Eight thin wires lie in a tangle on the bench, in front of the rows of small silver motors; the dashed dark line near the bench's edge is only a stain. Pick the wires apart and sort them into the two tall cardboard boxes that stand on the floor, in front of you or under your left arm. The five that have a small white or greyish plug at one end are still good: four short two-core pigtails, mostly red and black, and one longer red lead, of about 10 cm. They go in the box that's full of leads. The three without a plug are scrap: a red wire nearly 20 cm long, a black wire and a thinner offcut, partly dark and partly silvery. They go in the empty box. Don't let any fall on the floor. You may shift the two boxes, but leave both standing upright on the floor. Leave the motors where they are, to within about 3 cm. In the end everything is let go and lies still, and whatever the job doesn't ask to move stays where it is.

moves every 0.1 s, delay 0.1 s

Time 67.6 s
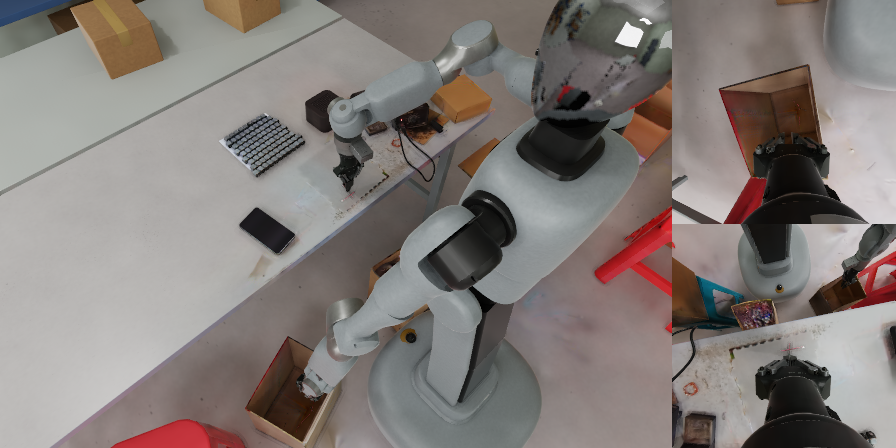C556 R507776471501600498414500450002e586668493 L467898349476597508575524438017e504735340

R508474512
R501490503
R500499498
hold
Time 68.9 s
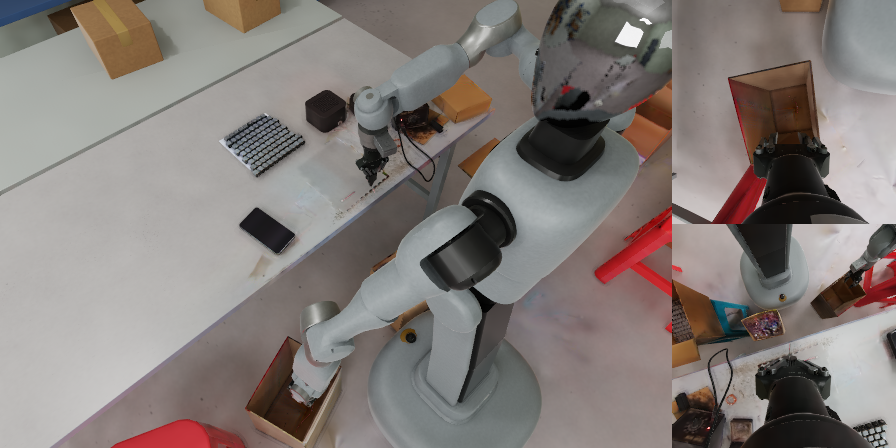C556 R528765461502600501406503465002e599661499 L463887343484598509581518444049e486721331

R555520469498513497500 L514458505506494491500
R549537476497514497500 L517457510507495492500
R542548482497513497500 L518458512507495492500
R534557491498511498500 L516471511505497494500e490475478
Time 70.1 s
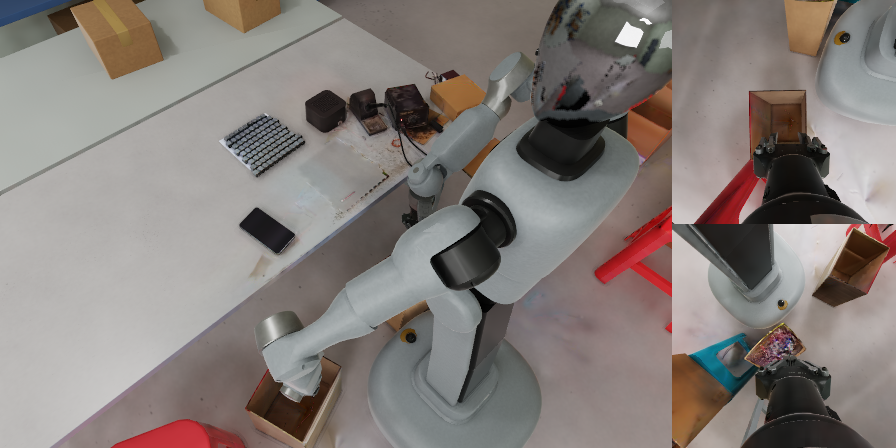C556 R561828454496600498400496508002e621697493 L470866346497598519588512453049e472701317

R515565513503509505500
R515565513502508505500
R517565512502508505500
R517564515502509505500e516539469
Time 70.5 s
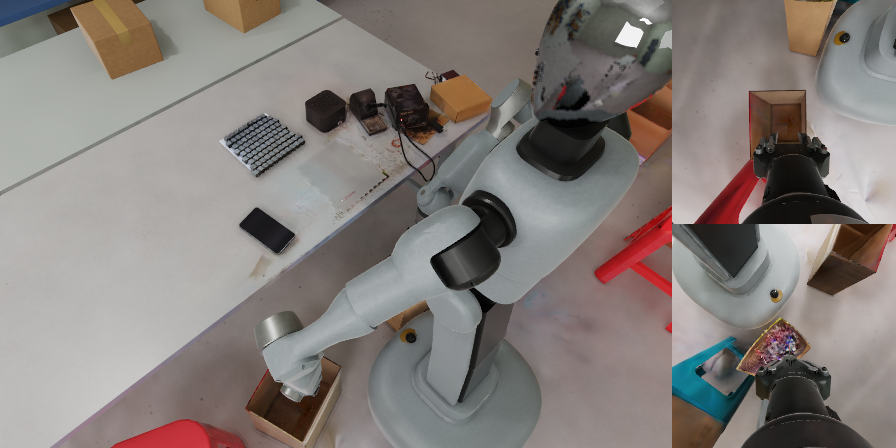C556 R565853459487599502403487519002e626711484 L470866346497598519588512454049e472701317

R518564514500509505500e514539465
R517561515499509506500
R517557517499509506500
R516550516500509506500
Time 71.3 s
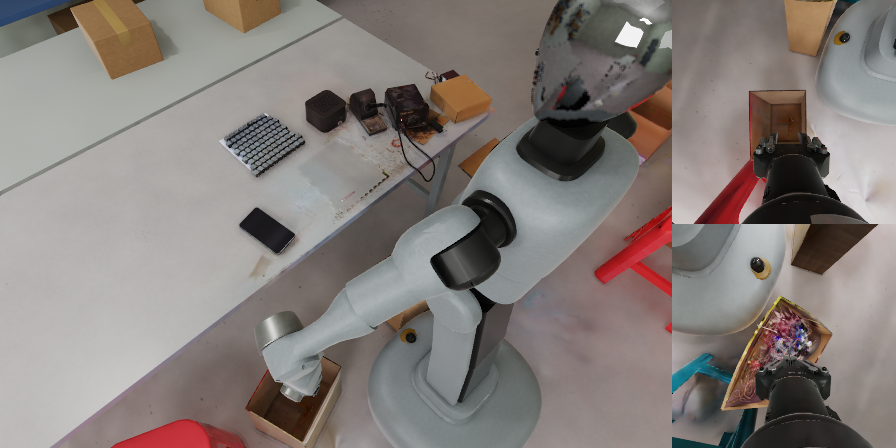C556 R573891467469595505413470540002e625734459 L470866346497598519588512454049e472701317

R508510505502503501500
R504504504501502500516
R502502501500501500516
R500501500500500500511
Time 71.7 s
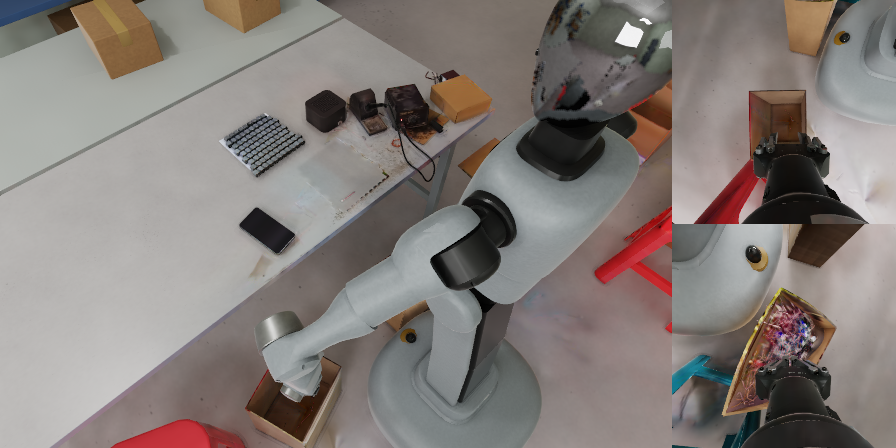C556 R575894468469595507415469542014e623736454 L470866346497598519588512454049e472701317

hold
hold
hold
hold
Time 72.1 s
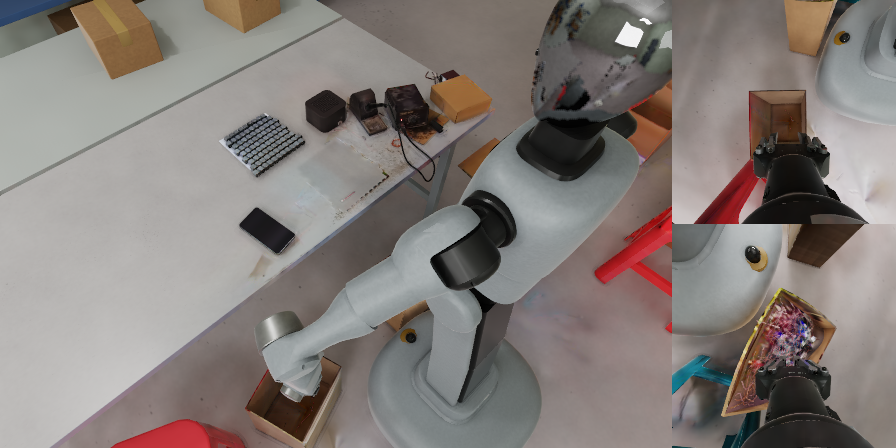C556 R575894468469595507415469542016e622736453 L470866346497598519588512454049e472701317

hold
hold
hold
hold
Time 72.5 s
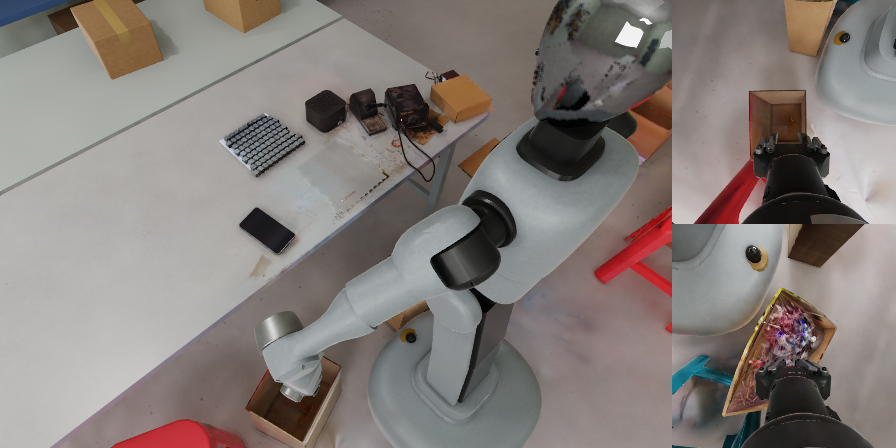C556 R575894468469595507415469542016e622737453 L470866346497598519588512454049e472701317

hold
hold
hold
hold
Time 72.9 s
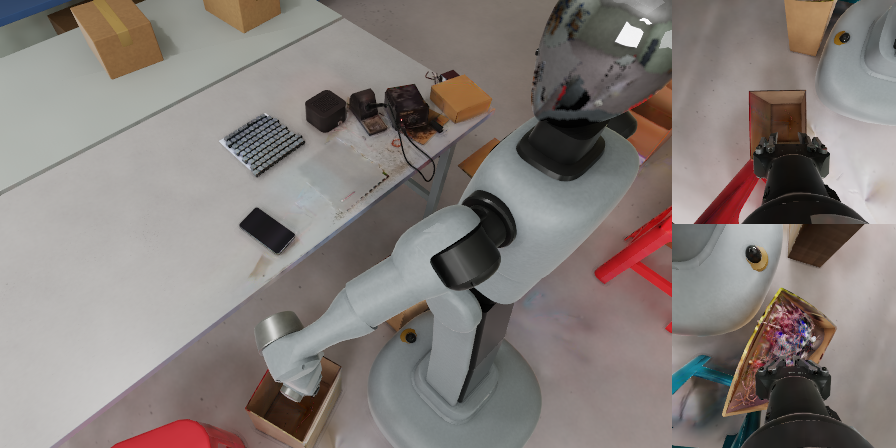C556 R575894468469595507415469542016e623736454 L470866346497598519588512454049e472701317

R499497499500498500500
R498494499499496500500
R495482498498491501500
R492471497497486502500
R489459493498481502500
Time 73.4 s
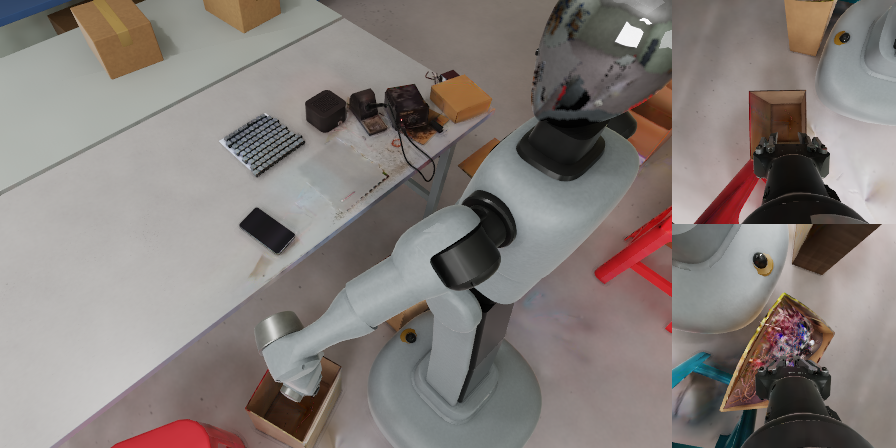C556 R574888467468595501410469532016e627731462 L470866346497598519588512454049e472701317

R486452489499478503500
R482445485500476504500
R483441485502475504500
R481437483504476505500
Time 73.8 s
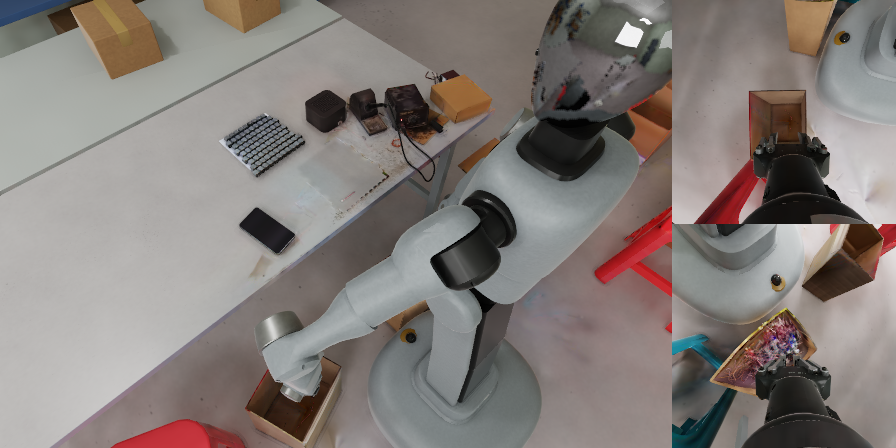C556 R569868462465593491406465499016e634717478 L470866346497598519588512454049e472701317

R480436482504477506500e516463528
R480436479504477507500e516465523
R479437481504479507500
R478437482504478508500
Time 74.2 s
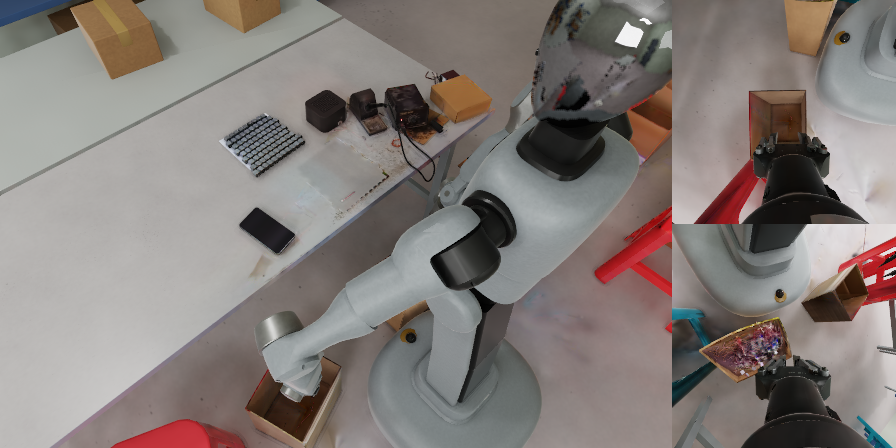C556 R561843456461591486415459466016e638703489 L470866346497598519588512454049e472701317

R478438483504478508500
R480439484505478508500
R478438484505476508500e509470511
R476439486504475508500e508472509
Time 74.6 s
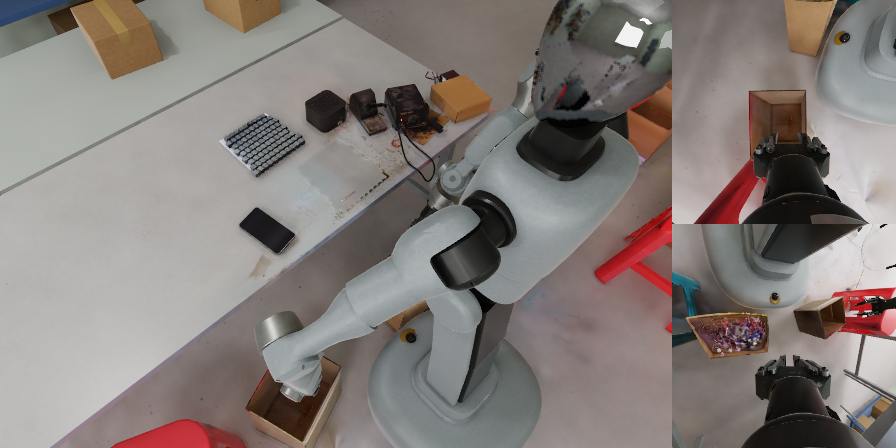C556 R553819449457588478437454437016e640690495 L470866346497598519588512454049e472701317

R472439489504476509500
R469439492505475510500
R469439493506472509500
R468442498507470508500
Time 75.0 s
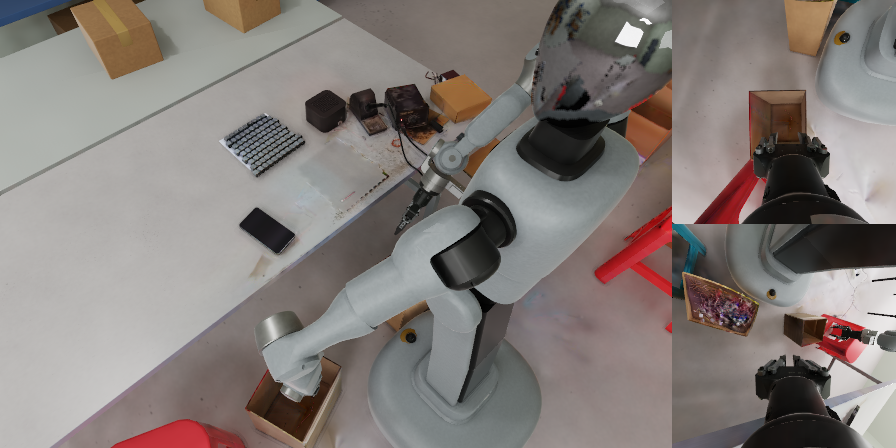C556 R542795445457584467472453416016e638678499 L470866346497598519588512454049e472701317

R464443500508468508500e478470508
R457448508511465507500e461467507
R452453514514463506500
R445470526521463503500
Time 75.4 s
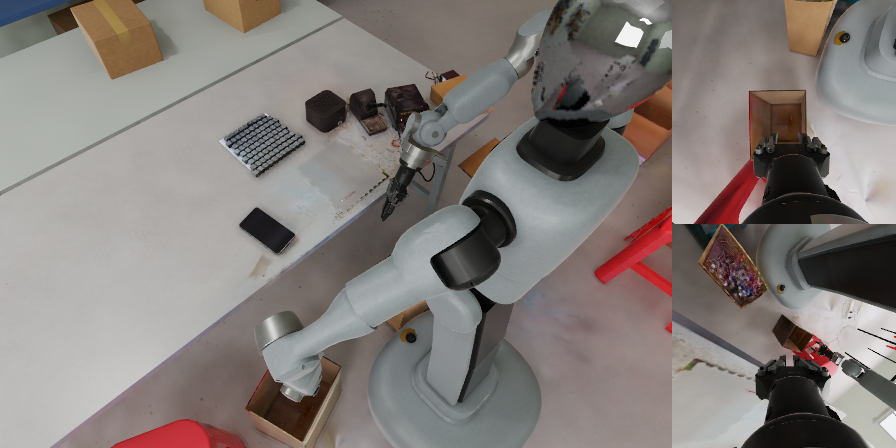C556 R527775446469586459522465409016e622665501 L470866346497598519588512454049e472701317

R442486533525464500500
R448501532525469497500e405454473
R455510534525476496500e414461464
R472511527519484496500
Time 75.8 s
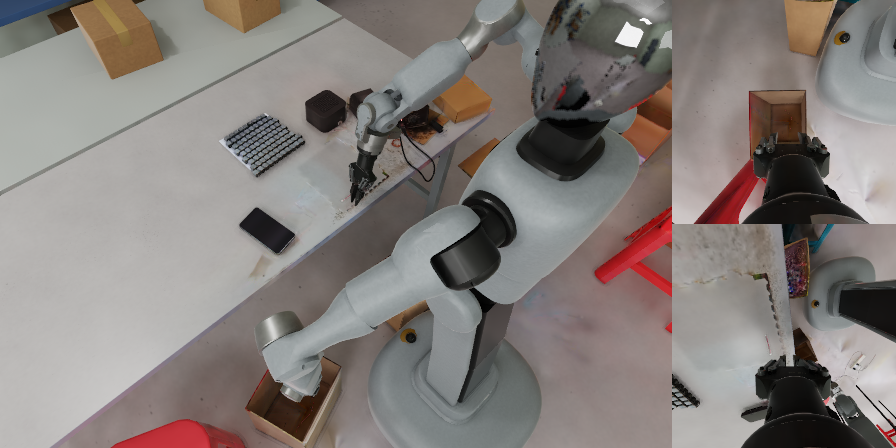C556 R507774458486597481562493422016e593651496 L470866346497598519588512454049e472701317

R483506516510492498500
R494503509505497499500
R498500504
R500499503
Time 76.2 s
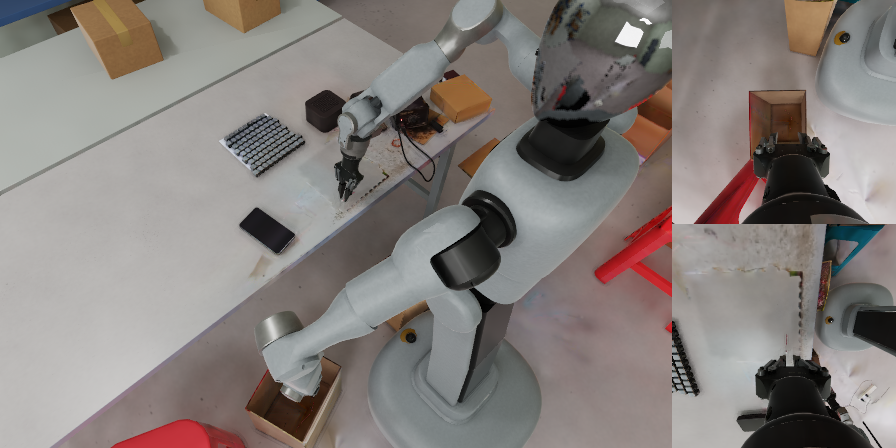C556 R503776461490599488568498427016e581647490 L470866346497598519588512454049e472701317

R500499503
R500499503
R500499502
hold
hold
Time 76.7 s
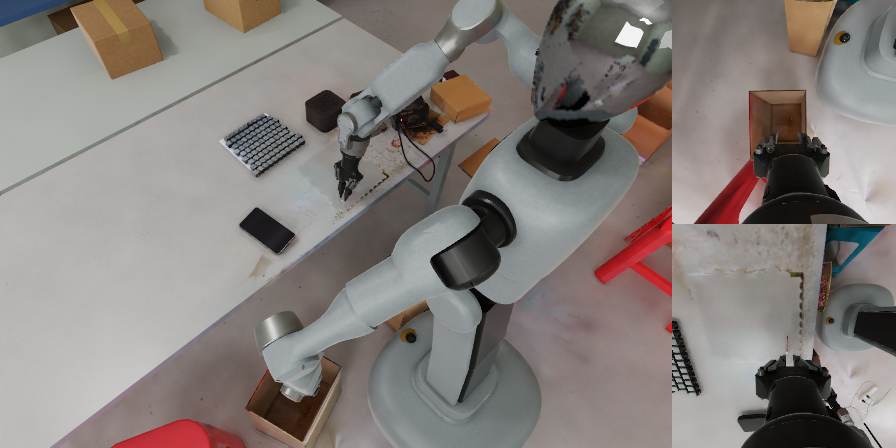C556 R503776462490599489568499426016e581647490 L470866346497598519588512454049e472701317

hold
R500503501
R499506502
R499506501
R500506499
R499507499
R500506499
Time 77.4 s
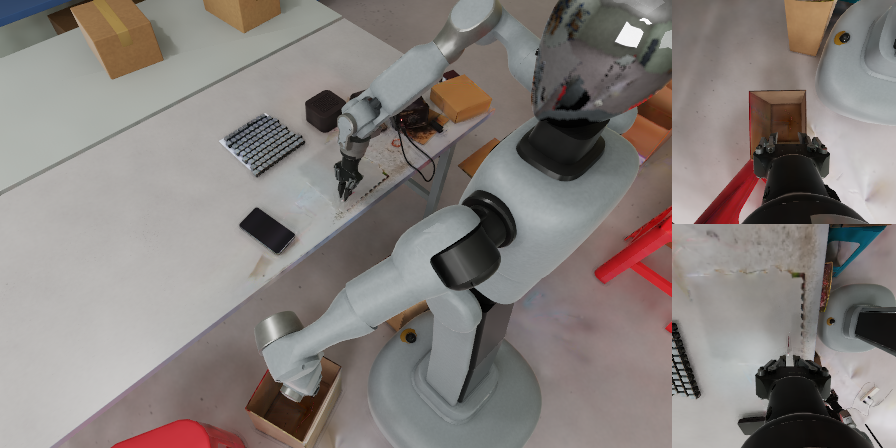C556 R503778463490599489567499426016e580648489 L470866346497598519588512454049e472701317

R500505499
R499505499
R500506499
R500505498e496499497
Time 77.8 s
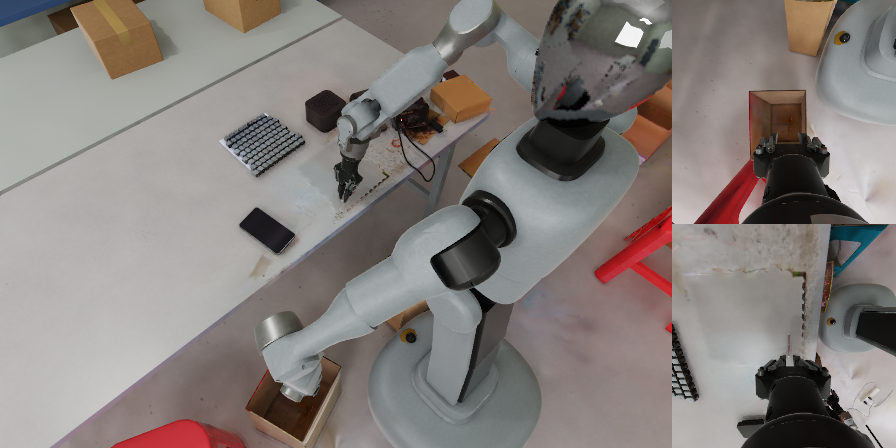C556 R503779463490599489567499426016e580648489 L470866346497598519588512454049e472701317

R500500500
R500500500
hold
hold
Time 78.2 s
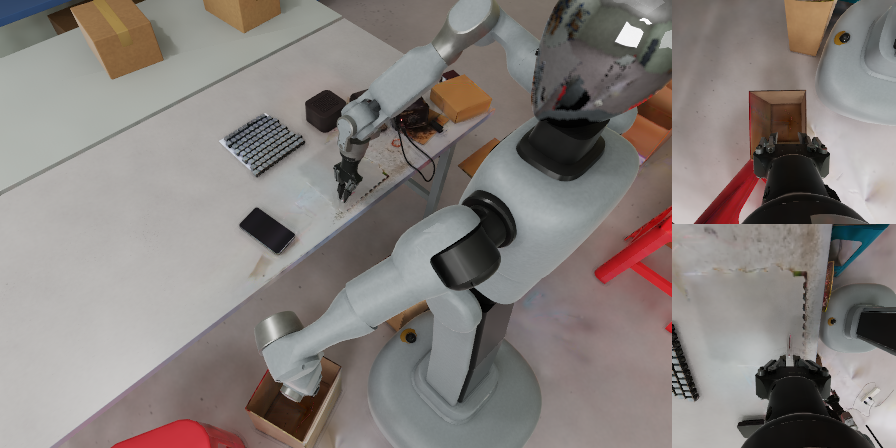C556 R502779463489599489568499426016e579648489 L470866346497598519588512454049e472701317

R500503499
R500505499
R500505499500500500489
R501504498500500500489
R503504497499500500494
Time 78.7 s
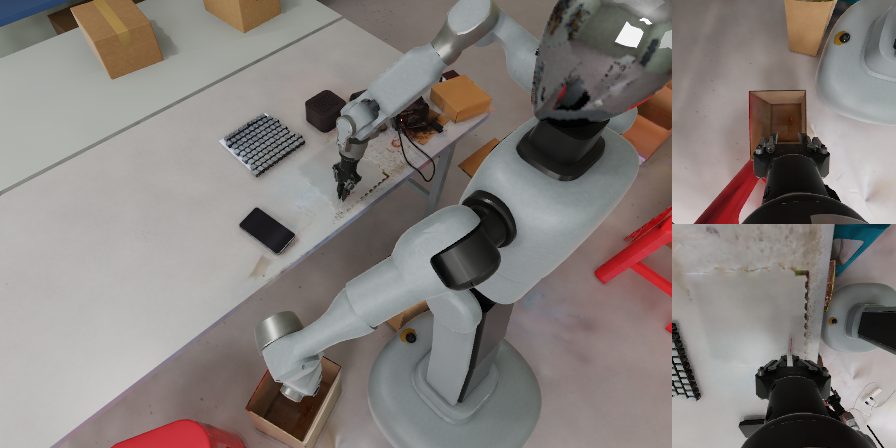C556 R501779463489599490567500426004e579648489 L470866346497598519588512454049e472701317

R503503497
R503503497
R503503497
R503503497
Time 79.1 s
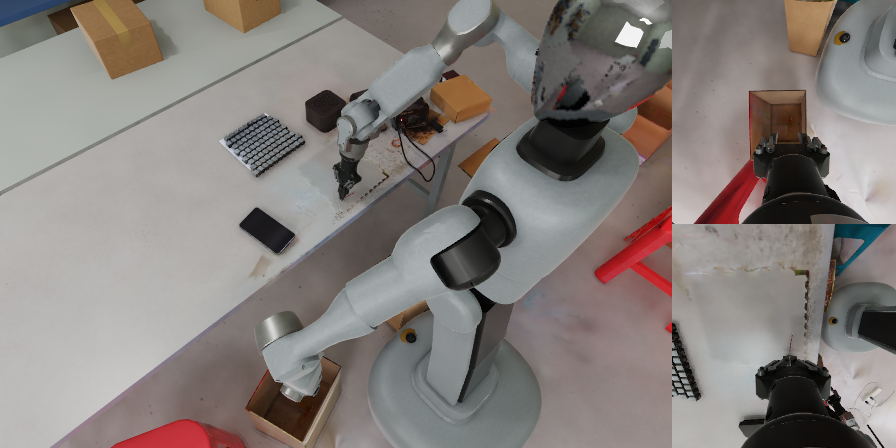C556 R502779463488599490567500426003e580647489 L470866346497598519588512454049e472701317

R503497497
R503490497
R508475505
R512462514
R508473512
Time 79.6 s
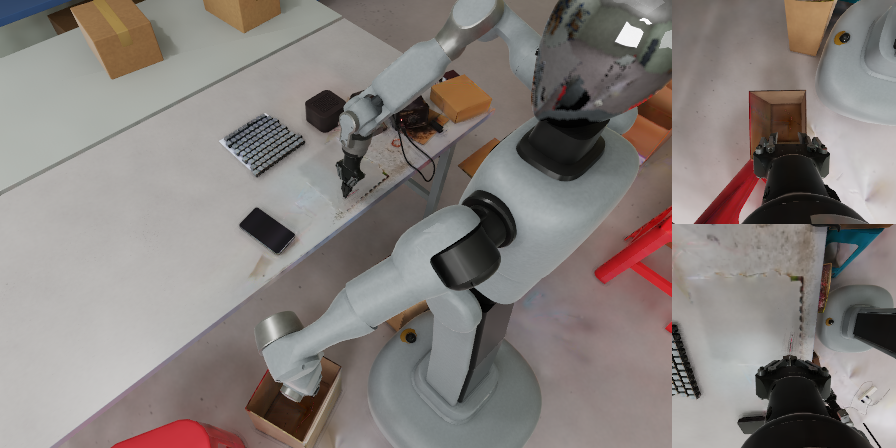C556 R506772465489599489567499426003e582644490 L470866346497598519588512454049e472701317

R502490504
hold
hold
hold
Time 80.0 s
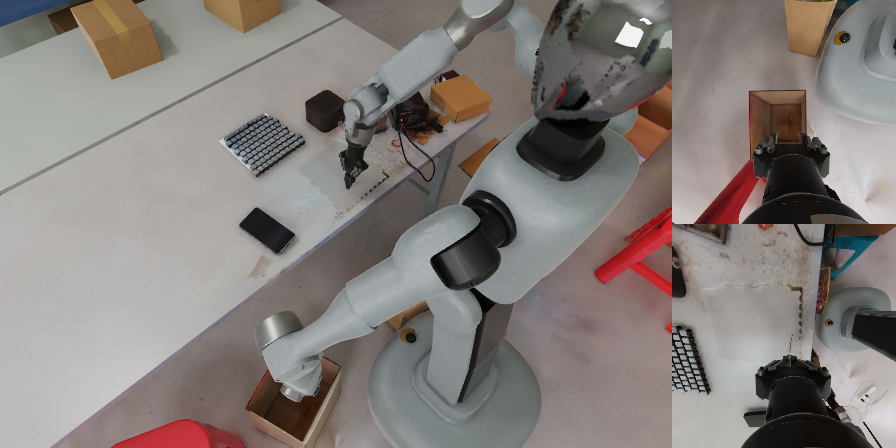C556 R506769466489599489567499426003e586640491 L470866346497598519588512454049e472701317

R504498497
R509496495
R525492487499499499500
R538488480498499499500e520478504
R549496475496500499500e525481506
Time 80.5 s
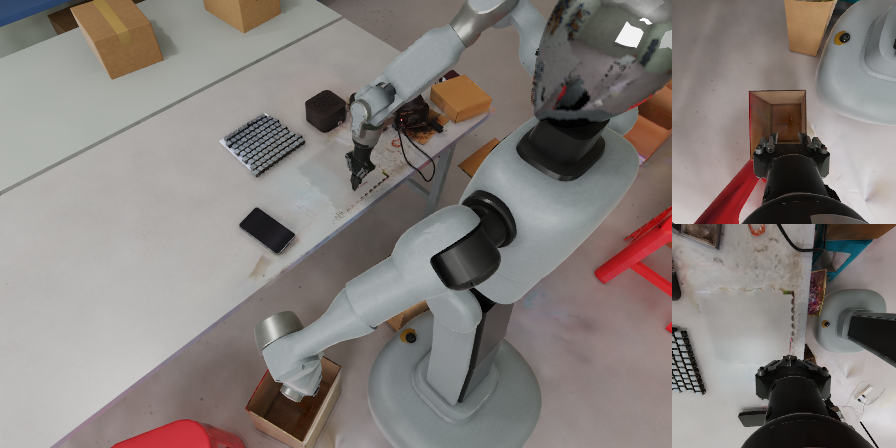C556 R515766461490599487568497426003e591638493 L470866346497598519588512454049e472701317

R555505475496501500500
R555523477496504500500
R550534477496505501500e518515510
R546547481496507501500e509524508
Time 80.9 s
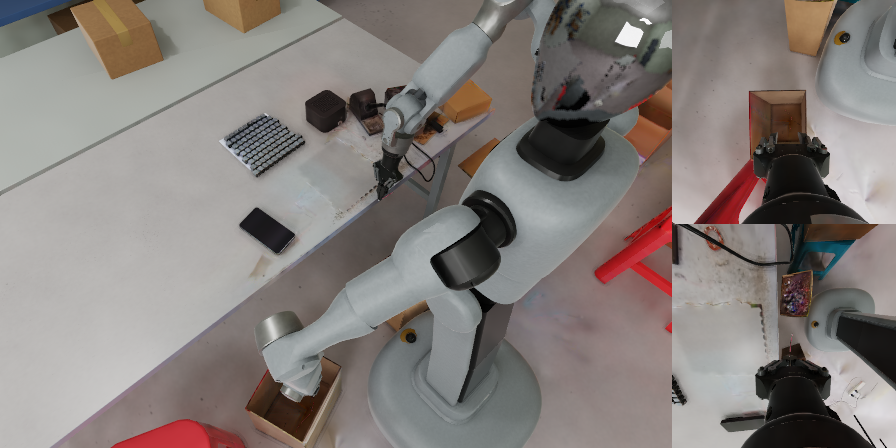C556 R534773453487598483564496423003e601639497 L470866346497598519588512454049e472701317

R542552487498509500500
R537557491499510499500
R533558493500510500500
R528560498501510500500
